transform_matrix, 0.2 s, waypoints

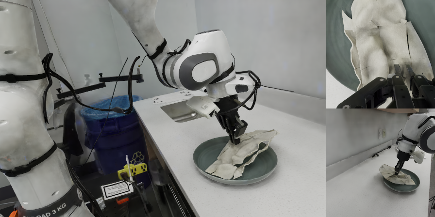R 529 40 74, 18 0 -98, -1 100 -1, 12. Camera 187 -449 404, 23 92 -31, 94 -30 -16
matrix: -0.983 -0.005 0.182 0.529 -0.006 1.000 -0.004 0.040 -0.182 -0.005 -0.983 0.074; gripper: 0.012

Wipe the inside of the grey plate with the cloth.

matrix: -0.978 0.006 0.208 0.518 0.006 1.000 0.000 0.041 -0.208 0.002 -0.978 0.146; gripper: 0.001
